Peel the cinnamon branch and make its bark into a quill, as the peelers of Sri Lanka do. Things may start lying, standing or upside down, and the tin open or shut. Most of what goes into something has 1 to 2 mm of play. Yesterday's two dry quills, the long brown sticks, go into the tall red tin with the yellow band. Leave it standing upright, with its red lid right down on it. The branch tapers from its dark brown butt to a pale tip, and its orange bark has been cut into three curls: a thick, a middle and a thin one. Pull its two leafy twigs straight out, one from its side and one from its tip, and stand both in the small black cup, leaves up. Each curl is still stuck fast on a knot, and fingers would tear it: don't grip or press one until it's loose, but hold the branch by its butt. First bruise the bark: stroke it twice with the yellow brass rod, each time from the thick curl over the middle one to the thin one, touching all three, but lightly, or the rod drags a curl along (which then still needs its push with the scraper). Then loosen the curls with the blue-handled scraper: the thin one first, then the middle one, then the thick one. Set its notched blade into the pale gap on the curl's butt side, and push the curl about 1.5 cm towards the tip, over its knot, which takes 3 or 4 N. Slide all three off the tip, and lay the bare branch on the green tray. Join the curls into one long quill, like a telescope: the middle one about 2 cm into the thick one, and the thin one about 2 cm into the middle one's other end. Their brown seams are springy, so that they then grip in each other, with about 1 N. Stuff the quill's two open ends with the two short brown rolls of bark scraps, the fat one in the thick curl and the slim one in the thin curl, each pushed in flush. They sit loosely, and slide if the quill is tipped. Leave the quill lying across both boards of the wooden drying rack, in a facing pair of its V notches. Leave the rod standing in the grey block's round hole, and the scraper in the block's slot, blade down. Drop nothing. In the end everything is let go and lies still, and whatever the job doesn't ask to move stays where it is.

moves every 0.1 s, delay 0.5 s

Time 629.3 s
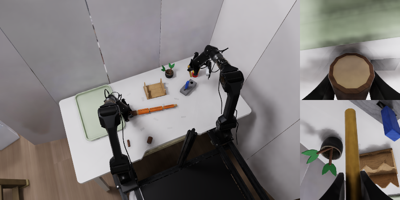C558 R561781481460590519486514402015 L466823421544589508480501598034

R501511499495504502490
R499510499496503501490
R497511499496503501490
R497510499497502501490
R496510498497502501490
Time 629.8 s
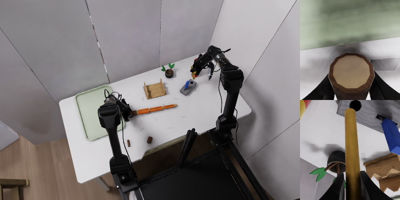C558 R567786483461591515472504404015 L466823421544589508480501598034

R495509497497501501490
R495506497497501501490
R495504497497500501490
R495502497
R495502497
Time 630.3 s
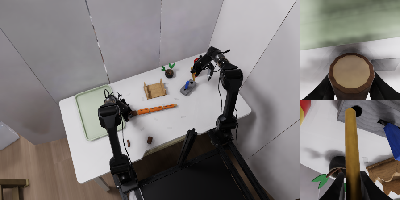C558 R568790484461591515469502405015 L466823421544589508480501598034

R495501497
R495501497
R495501497
R495501497
R495501497
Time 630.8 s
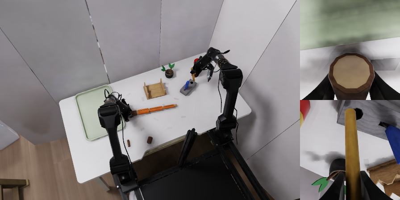C558 R568792484461591514468502405015 L466823421544589508480501598034

R495501497
R496500497
R497499498
R497499499
R498499499
R498499499
R498498499
R498498499
R499499499
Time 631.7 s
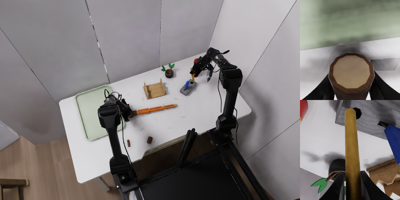C558 R567792484461591514468500405015 L466823421544589508480501598034

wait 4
R499500497
R498501496
R498502495
R498503493
R499505494
R499506497
R500504500
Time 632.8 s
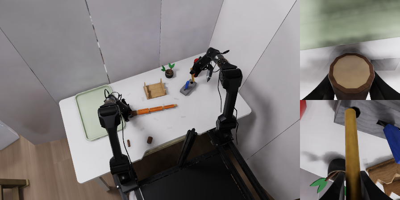C558 R567792484461591513468500405015 L466823421544589508480501598034

R500505500
R500506500
R500506500
R498506500
R497506501
